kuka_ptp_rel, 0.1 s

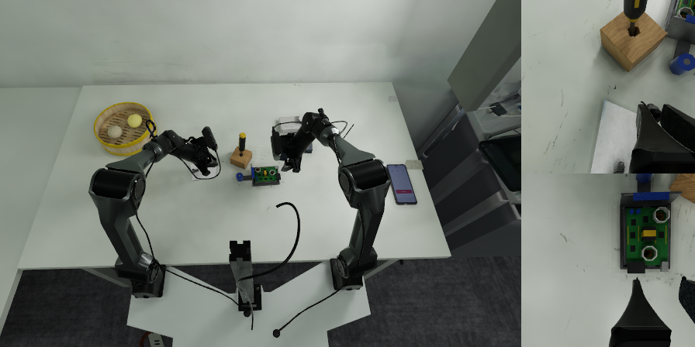R joints 15 111 -80 21 63 -88, 349 -127 93, -4 33 -94, 100 8 -1, 38. L joints -11 106 -65 -44 41 89, 376 119 71, 21 -51 -84, -93 -36 -2, 15. Camera -189 -16 972, 49 -3 -87, -3 -100 1

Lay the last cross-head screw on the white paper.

R: PTP_REL {A1 0.73, A2 0.35, A3 -0.19, A4 0.03, A5 -0.40, A6 0.60}
R: GRIP(37.6)
L: PTP_REL {A1 0.67, A2 0.59, A3 -0.18, A4 -0.23, A5 0.11, A6 0.97}
L: GRIP(0.0)
